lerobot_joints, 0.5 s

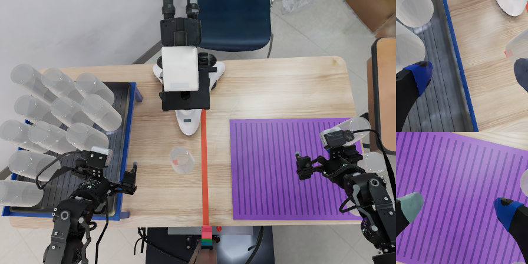R joints -16 62 0 96 60 7 -30, 292 -301 156, 57 15 -81, 24 -97 -1, 82. L joints 28 -41 -15 121 -42 -4 43, 265 231 195, 70 -18 -69, -26 -97 -2, 85. Camera 141 -13 868, 29 4 -96, 0 -100 -5
{"right_j1.pos": -15.6, "right_j2.pos": 61.8, "right_j3.pos": -0.2, "right_j4.pos": 96.2, "right_j5.pos": 60.1, "right_j6.pos": 6.8, "right_j7.pos": -29.8, "right_grip.pos": 82, "left_j1.pos": 27.5, "left_j2.pos": -41.2, "left_j3.pos": -15.0, "left_j4.pos": 121.0, "left_j5.pos": -42.3, "left_j6.pos": -4.5, "left_j7.pos": 43.4, "left_grip.pos": 86}

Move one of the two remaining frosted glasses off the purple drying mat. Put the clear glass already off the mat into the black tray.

{"right_j1.pos": -28.6, "right_j2.pos": 62.8, "right_j3.pos": 20.4, "right_j4.pos": 78.5, "right_j5.pos": 67.0, "right_j6.pos": 9.6, "right_j7.pos": -24.1, "right_grip.pos": 83, "left_j1.pos": 5.4, "left_j2.pos": -27.5, "left_j3.pos": 19.5, "left_j4.pos": 114.6, "left_j5.pos": -22.4, "left_j6.pos": 2.9, "left_j7.pos": 47.9, "left_grip.pos": 87}
